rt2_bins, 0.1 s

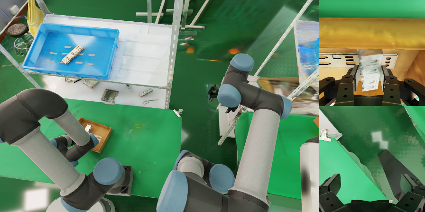R 319 -245 557, -2 -1 -100, -66 -75 3, 85. L 264 544 162, 56 -16 -82, 27 96 0, 30. Camera -158 37 1311, 51 1 -86, 6 -100 3

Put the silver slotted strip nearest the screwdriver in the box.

0 128 128 128 128 128 128 0 128 128 128 128 128 128 240
